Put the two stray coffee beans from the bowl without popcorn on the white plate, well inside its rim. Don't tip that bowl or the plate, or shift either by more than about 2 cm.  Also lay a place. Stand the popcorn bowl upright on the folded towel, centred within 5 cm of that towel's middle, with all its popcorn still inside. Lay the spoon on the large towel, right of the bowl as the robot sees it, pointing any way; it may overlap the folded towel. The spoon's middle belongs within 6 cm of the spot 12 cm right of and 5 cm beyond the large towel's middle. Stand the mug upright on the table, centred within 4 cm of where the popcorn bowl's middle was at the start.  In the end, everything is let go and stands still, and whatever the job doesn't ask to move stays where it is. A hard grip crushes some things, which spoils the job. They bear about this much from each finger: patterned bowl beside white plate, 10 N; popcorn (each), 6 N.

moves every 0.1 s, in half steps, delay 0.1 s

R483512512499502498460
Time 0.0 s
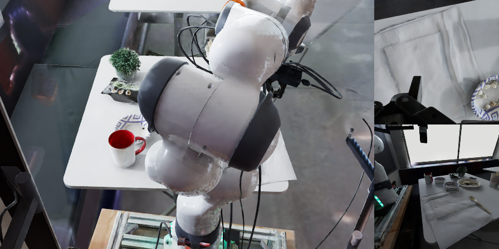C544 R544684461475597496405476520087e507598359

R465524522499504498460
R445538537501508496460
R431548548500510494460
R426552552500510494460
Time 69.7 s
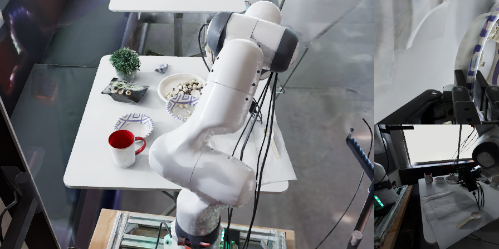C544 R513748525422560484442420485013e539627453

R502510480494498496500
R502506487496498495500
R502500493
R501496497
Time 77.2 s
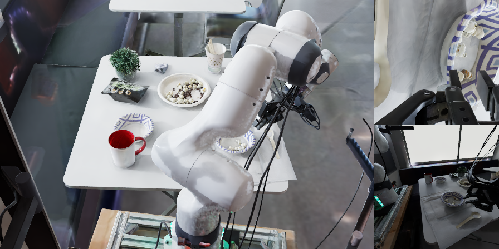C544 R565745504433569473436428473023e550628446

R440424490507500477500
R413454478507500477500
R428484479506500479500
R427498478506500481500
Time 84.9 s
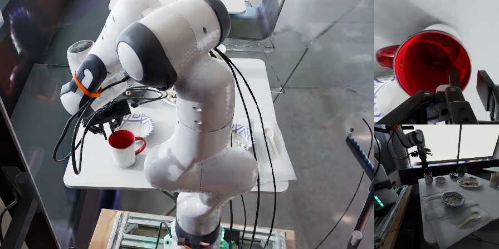C544 R439733472509600503408510461023e495593403

R486544502500500506500
R487542504501500508500
R487538506499500509500
R489534506499500509500
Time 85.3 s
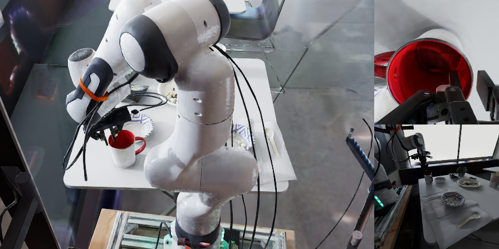C544 R439738471510599503409510461023e495594409

R489532506501500508500
R487530506501500508500
R487530504501500508500
R486526502499502509500
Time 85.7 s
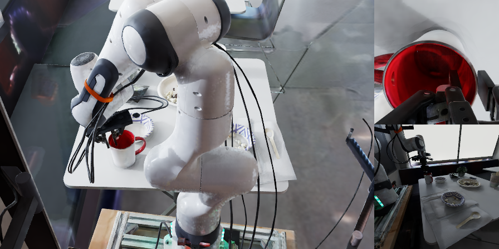C544 R440742472510599503409510461023e496595413

R484520503499502509500
R484514503501500508500
R482508504501500508500
R482506504501500508500
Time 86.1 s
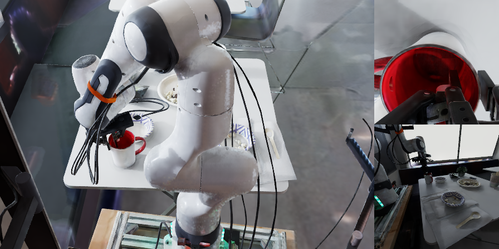C544 R440743472510600502408510461023e496595416

R482506504501500508500
R486506502
R492506501
R498504501
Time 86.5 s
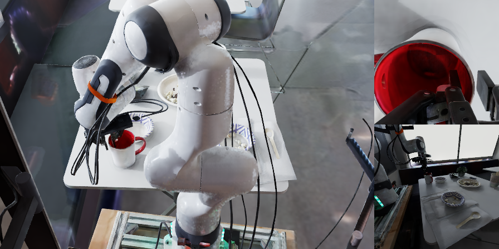C544 R438744472506600503408507461023e496596417

hold
hold
hold
hold
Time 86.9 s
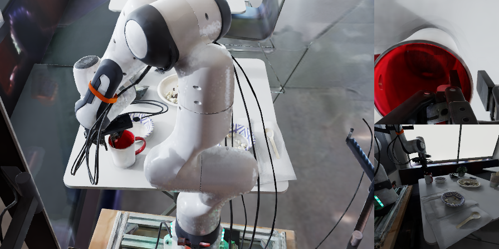C544 R438744472506600502408506461023e496596418

hold
hold
R500498500499500498477
R500498500499500498477
R500498500499500498480
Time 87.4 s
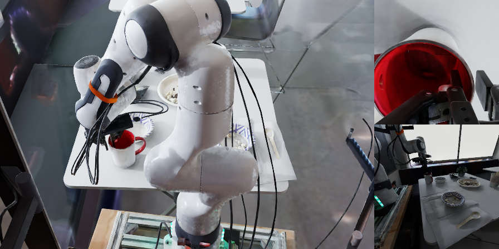C544 R438744472506600502408506461015e496596418

R500498500499500498490
R500498500499500498494
R500498500499500498493
R500498500499500498493
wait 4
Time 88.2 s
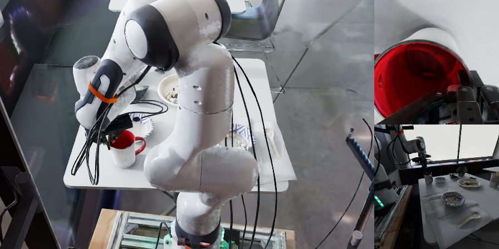C544 R438744472506600502408507461006e496596418

hold
hold
R499474503
R499450503
